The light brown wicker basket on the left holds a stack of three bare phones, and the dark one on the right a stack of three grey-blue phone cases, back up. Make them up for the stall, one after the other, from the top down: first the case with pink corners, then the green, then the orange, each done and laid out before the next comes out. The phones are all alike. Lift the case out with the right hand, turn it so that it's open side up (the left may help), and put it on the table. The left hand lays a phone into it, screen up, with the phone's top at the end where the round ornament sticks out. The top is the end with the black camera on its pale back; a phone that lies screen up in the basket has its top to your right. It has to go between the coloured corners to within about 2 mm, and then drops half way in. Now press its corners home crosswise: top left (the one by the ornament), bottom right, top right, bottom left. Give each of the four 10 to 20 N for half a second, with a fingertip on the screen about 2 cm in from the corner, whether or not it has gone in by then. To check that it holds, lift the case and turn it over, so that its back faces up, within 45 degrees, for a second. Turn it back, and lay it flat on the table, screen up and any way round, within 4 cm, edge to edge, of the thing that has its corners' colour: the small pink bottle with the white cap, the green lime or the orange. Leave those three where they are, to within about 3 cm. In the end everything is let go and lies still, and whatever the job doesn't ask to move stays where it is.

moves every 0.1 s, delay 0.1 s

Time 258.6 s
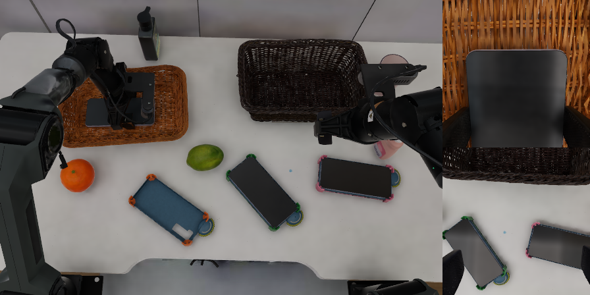C570 R557669323490595531599508508099 L449720356515599494503494400075

L500499501500500500460
L500499501500500500460
L500496501
L500492501
L500479501501501499490
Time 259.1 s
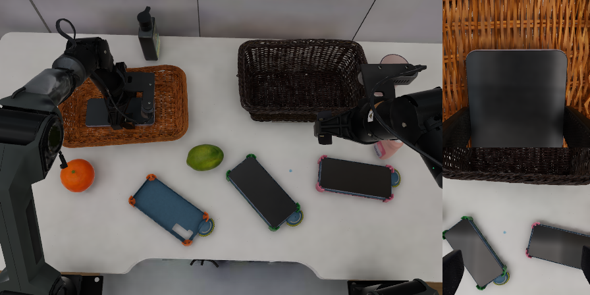C570 R557669323490595531599508508099 L449720356515599495503494400075

L500466501502501499490
L504452498504502499490
L507442496506503499490
L516450487506506499490
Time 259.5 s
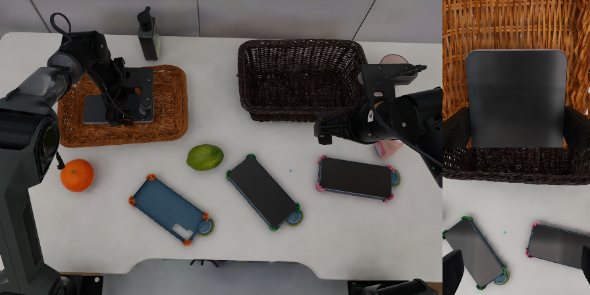C570 R557669323490595531599508508099 L450710356516599497502496400075

L523462478505509499490
L521476477503509500490
L522486474502510500490
L524491473503511499490
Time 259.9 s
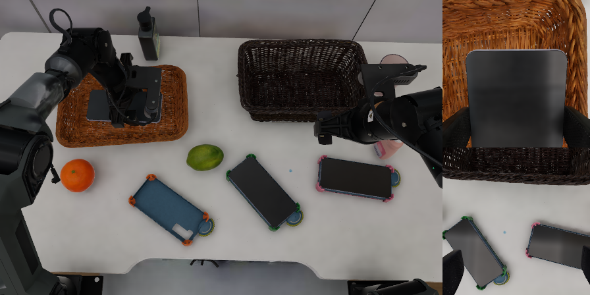C570 R557669323490595531599508508099 L457701348517599498493499400075

L527493470504512499490
L520493481504509499490
L519493479504509499490
L519494475505510499490
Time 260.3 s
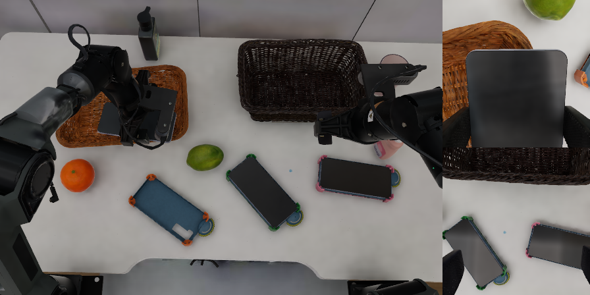C570 R557669323490595531599508508099 L464702338516599496483499402075

L522495468505512499490
L517495477504510499490
L515495476504510499490
L514496472504510498490
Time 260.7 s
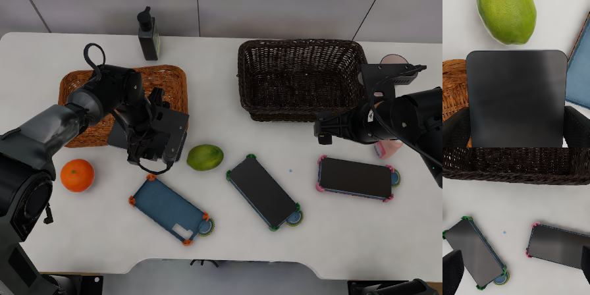C570 R557669323490595531599508508099 L470702328516599496472500404075

L516497465504512498490
L512497475504509498490
L510498474504510499490
L509498470505511499490
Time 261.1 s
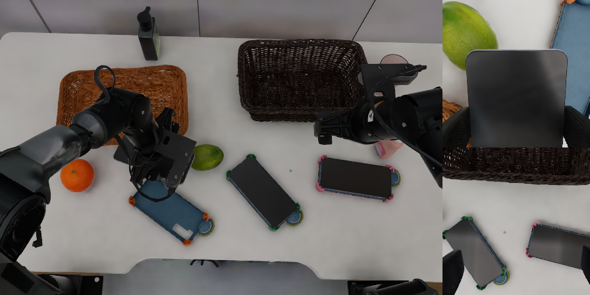C570 R557669323490595531599508508099 L473703317516599495462502408075

L510500463505513499490
L507499474504510499490
L505503475504509498490
L504507475504509498490
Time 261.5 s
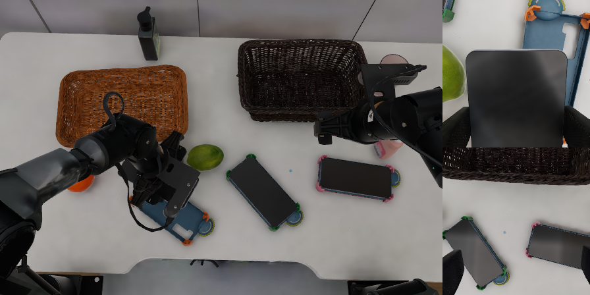C570 R557669323490595531599508508099 L475704306516599496451504413075

L504509473504510498490
L503505482503507498490
L503507490503505498490
L502509494503504498490
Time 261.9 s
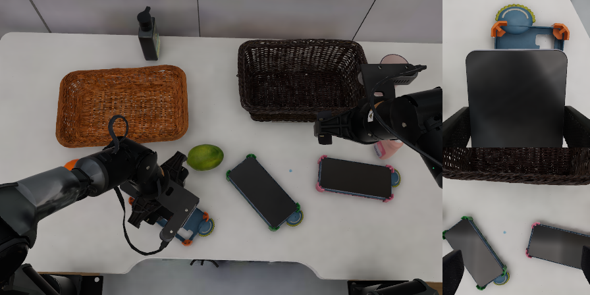C570 R557669323490595531599508508099 L475708298516599495444505417075

L502511495503504498490
L501511495502503499490
L501509495501503499490
L501506497
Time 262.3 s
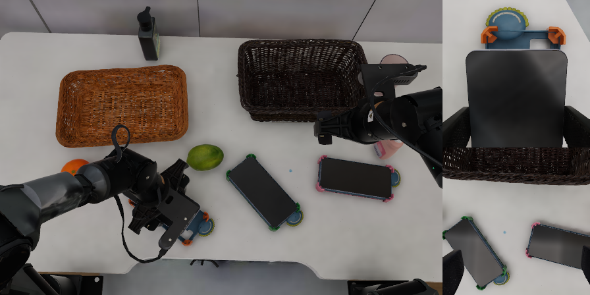C570 R557669323490595531599508508099 L475712296517598496442507419075

L501506499
L500506500
L500508501
L500508501
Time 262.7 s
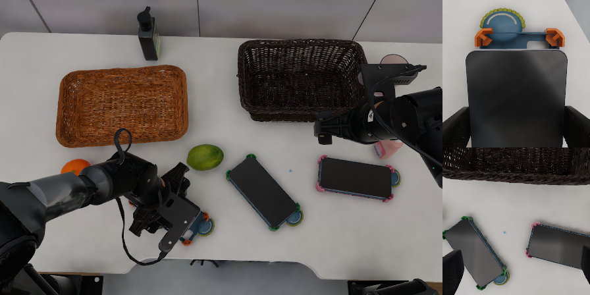C570 R557669323490595531599508508099 L475714295517598496442507419075

L500505501
L500502501
hold
hold
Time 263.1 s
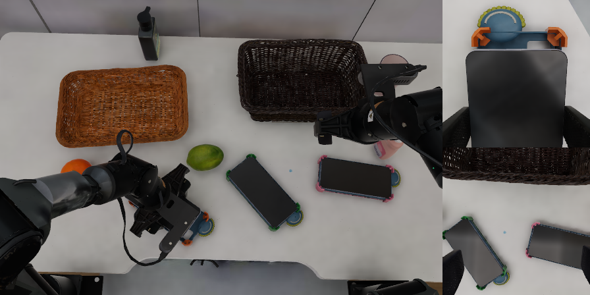C570 R557669323490595531599508508099 L475715295517598496442507419075

hold
L502502499
L504504499
L506505498
L507504498501501500490
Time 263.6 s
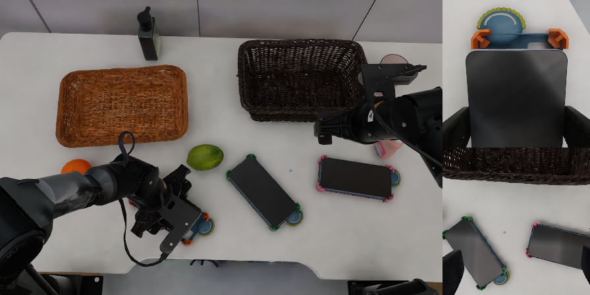C570 R557669323490595531599508508099 L476717295518598496441508420075

L507504498
L507504499
L505502500
L503500501
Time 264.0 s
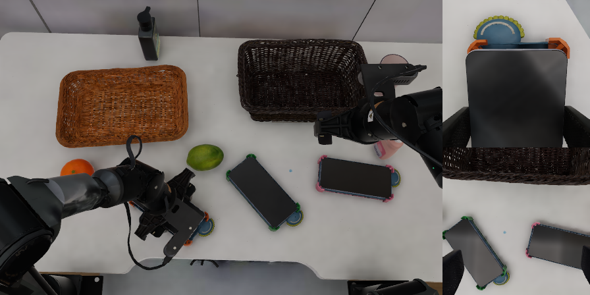C570 R557669323490595531599508508099 L478718294517598497439508421075

L502499502
L502499502
L502499502
L502499502
L502499501
L502499501
L502499501
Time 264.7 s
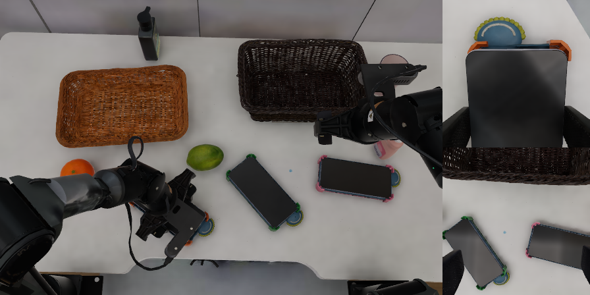C570 R557669323490595531599508508099 L478718294517598497440508420075

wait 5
L499501499
L498503498
L497503498
L496504496
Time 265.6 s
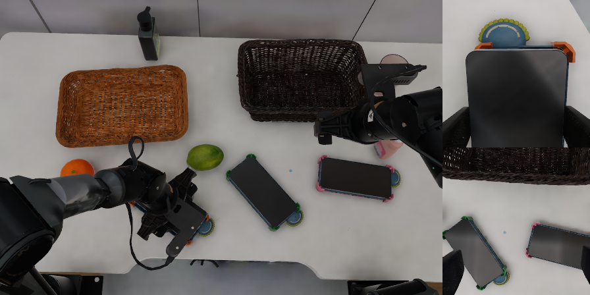C570 R557669323490595531599508508099 L479718295518598498441509420075

L495505494
L494506493
L495505494
L496503495
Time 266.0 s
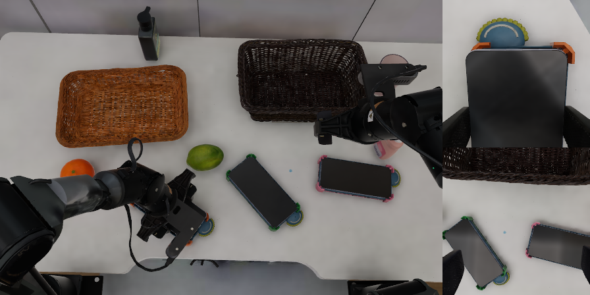C570 R557669323490595531599508508099 L478719294518598498441509420075

L496503496
L496502496
L496502496
L496502496
L497502497
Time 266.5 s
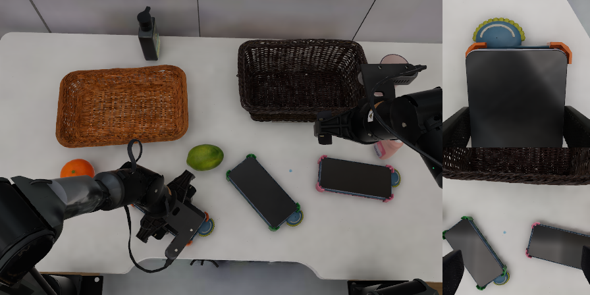C570 R557669323490595531599508508099 L478719293518598498441509420075

L498501499
hold
hold
hold
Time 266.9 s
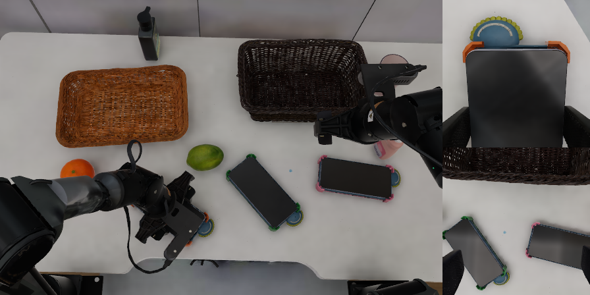C570 R557669323490595531599508508099 L477719293518598498440509420075

L499500500500500501516
L499500499500500501516
L500500500500500500513
hold
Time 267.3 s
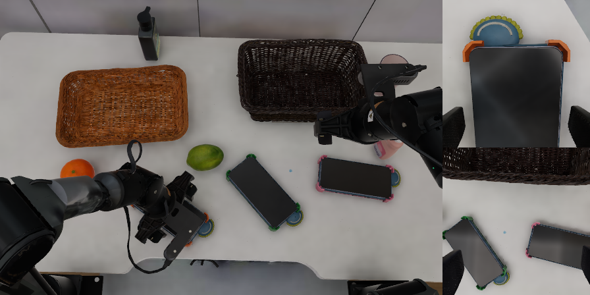C570 R557669323490595531599508508099 L477719293518598498440509420089

hold
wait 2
L500493500500500501500
L500486500500500502500
L500477500501500507500
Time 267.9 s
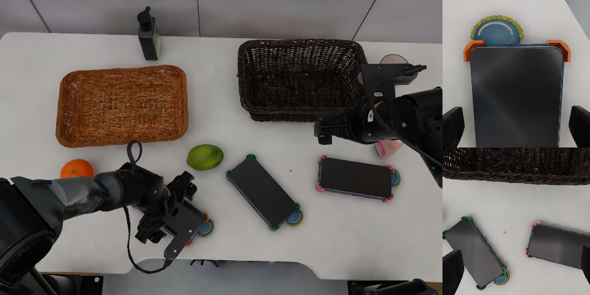C570 R557669323490595531599508508099 L477718293517598498441509420089

L499472500501501512500
L498473500501500515460
L496477500501500516460
L496485500501499511460
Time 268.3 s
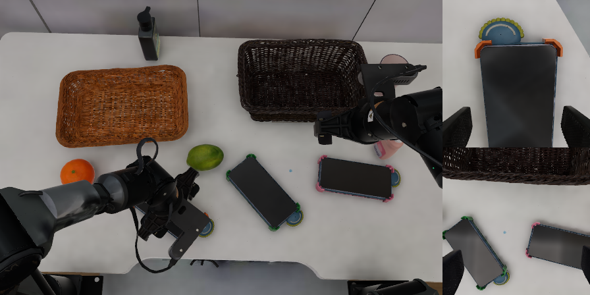C570 R557669323490595531599508508099 L478710293504600500439502421057

L497492500500499506460
L498496500500499503460
L499497501500500501473
L500498501500500501492
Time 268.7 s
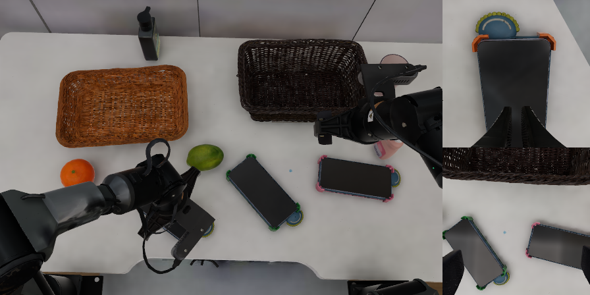C570 R557669323490595531599508508099 L477709293499600500439500421000

L500498501
L500498501
hold
hold
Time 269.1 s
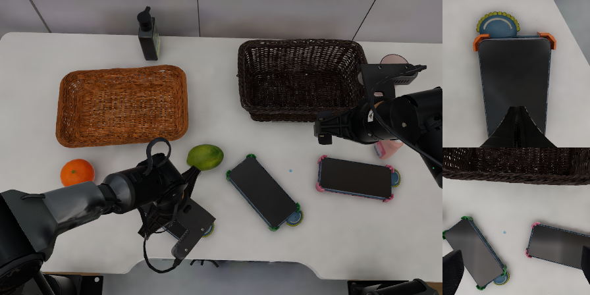C570 R557669323490595531599508508099 L477708293499600500439499421000

hold
hold
L511510498
L522520497
L520518498
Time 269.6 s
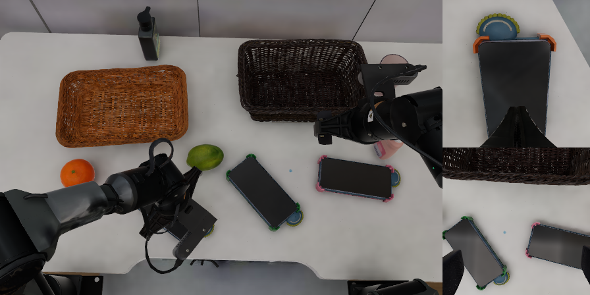C570 R557669323490595531599508508099 L479710292497600499439497421000

L524521499
L529524499501498498500
L524519500
L514518501
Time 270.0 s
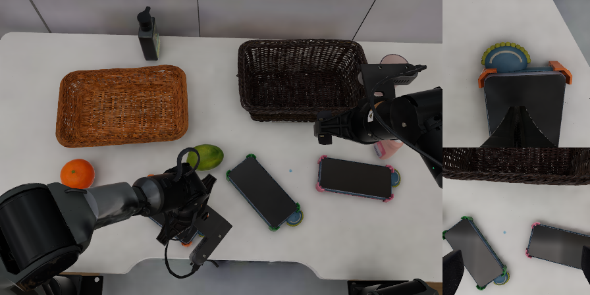C570 R557669323490595531599508508099 L486717291496600499439497421000

L506517501
L503520501
L501523500
L499518499
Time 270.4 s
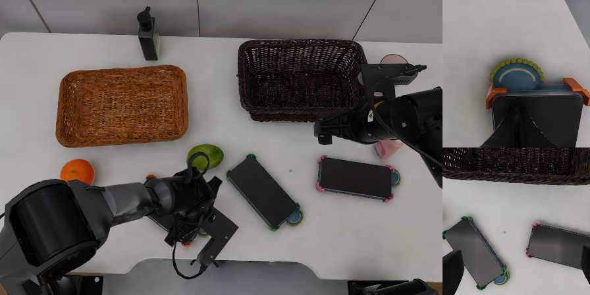C570 R557669323490595531599508508099 L488721291497600500439498420000

L499516499
L499515499
L499515499
L499515499
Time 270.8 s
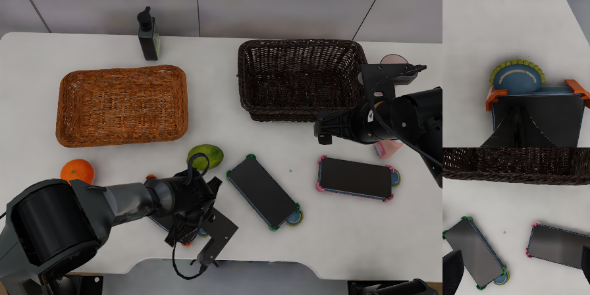C570 R557669323490595531599508508099 L488721291498600500439499420000

L499515499
L500504499
L501494500
L487493504
L473492509
L465492510
L460496511
L459499512
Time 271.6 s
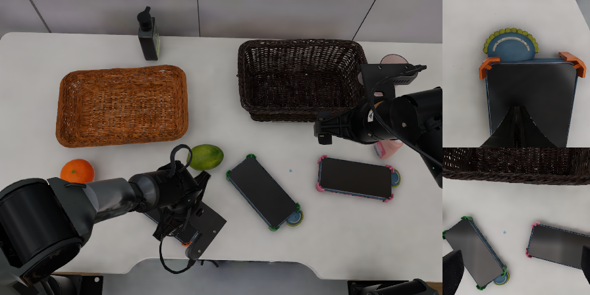C570 R557669323490595531599508508099 L479718295498600500440499420000

L457501513
L468501510
L469502511
L466504512
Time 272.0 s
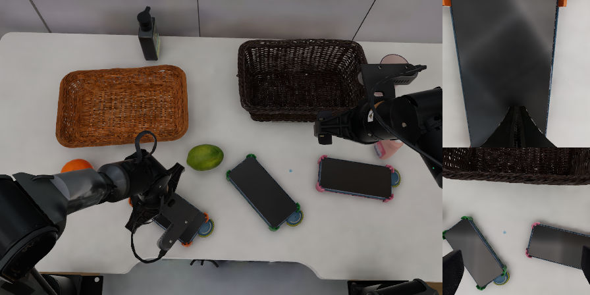C570 R557669323490595531599508508099 L467718298497600499441497420000

L465505513
L474509509
L484513505
L491514502
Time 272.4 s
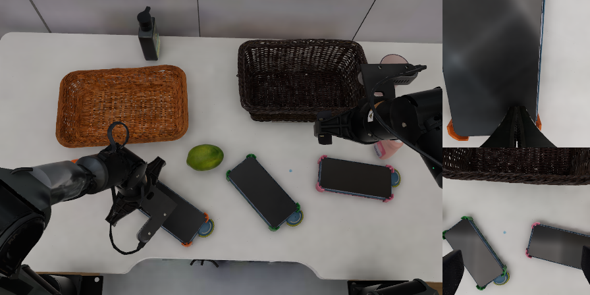C570 R557669323490595531599508508099 L458720302498600499441498419000

L494514499
L496510499
L496509499
L496508499
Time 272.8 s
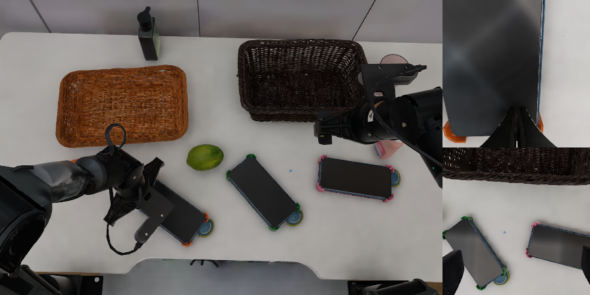C570 R557669323490595531599508508099 L458721302499600500440499420000

L496508498
L496508498
L496507498
L497500499
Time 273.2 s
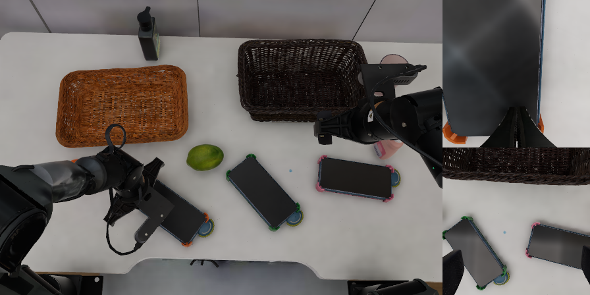C570 R557669323490595531599508508099 L458721302499600500440500420000

L498494501
L510492492
L522490484
L527489481
L531491479
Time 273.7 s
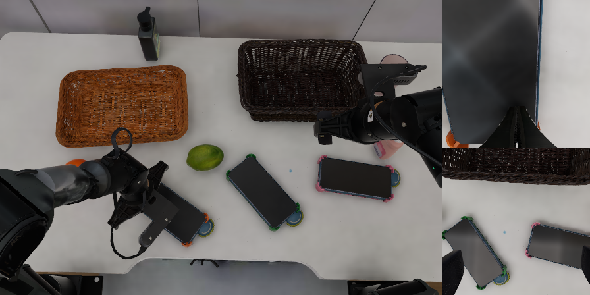C570 R557669323490595531599508508099 L462720298499600500439499421000

L534493477
L537495475
L526496482
L525499482
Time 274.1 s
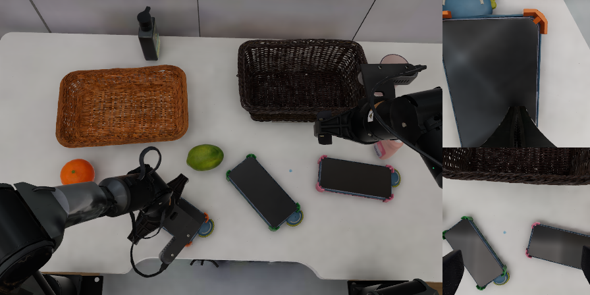C570 R557669323490595531599508508099 L473718291499600501439501421000

L528501479
L529502478
L520506484
L511511489
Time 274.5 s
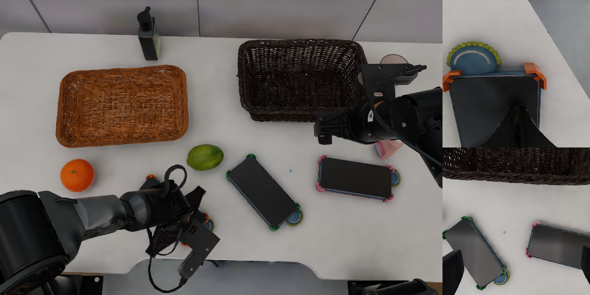C570 R557669323490595531599508508099 L481719285499600501439500421000

L505513494
L503513496
L504510498
L504510498
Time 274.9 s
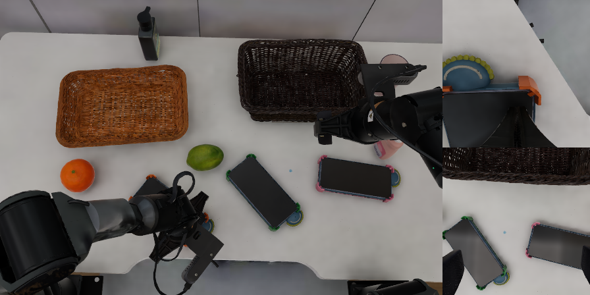C570 R557669323490595531599508508099 L481721284497600500439498421000

L504510498
L504510498
L504510498
L504510498
L505501498
L506493499
L496492510
L487490522
L482489528
L478491531
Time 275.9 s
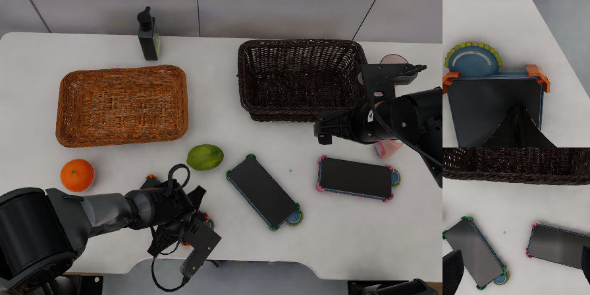C570 R557669323490595531599508508099 L478720289498600500440499420000

L476493532
L475495534
L482495526
L481497526
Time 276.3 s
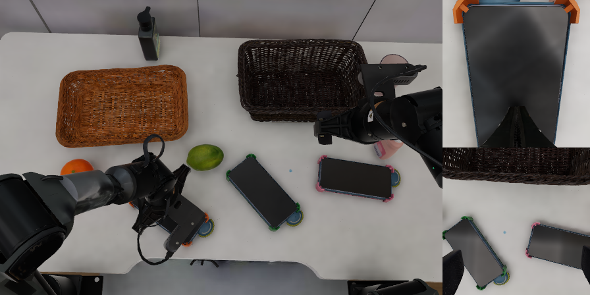C570 R557669323490595531599508508099 L470719300499600500441500419000

L478499528
L477501529
L483506520
L489511511
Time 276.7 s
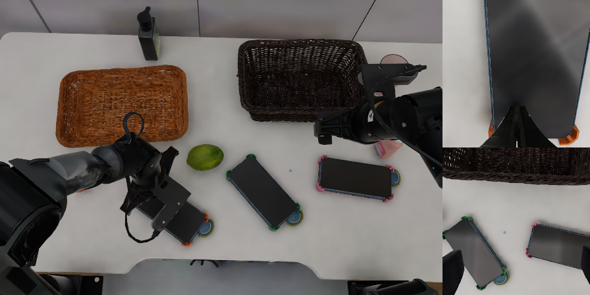C570 R557669323490595531599508508099 L464719309499600500441500419000

L494514504
L498514503
L499512502
L499511502
